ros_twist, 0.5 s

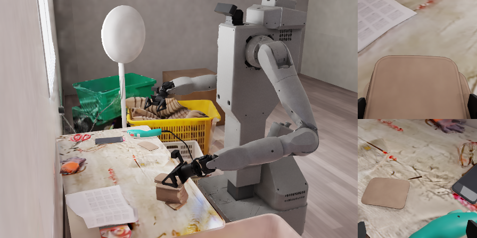R 409 -432 181, 70 58 -42, 64 -77 1, 89. L 548 299 102, 62 -60 -50, -71 -70 -3, 89. Camera 1016 1697 919, -33 -88 -34, -94 35 0

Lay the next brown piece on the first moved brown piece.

right_twist: {linear: {x: 0.000, y: 0.000, z: 0.000}, angular: {x: 0.00, y: 0.00, z: 0.00}}
right_gripper: {position: 0.089}
left_twist: {linear: {x: 0.001, y: 0.001, z: 0.002}, angular: {x: -0.01, y: 0.00, z: -0.02}}
left_gripper: {position: 0.074}
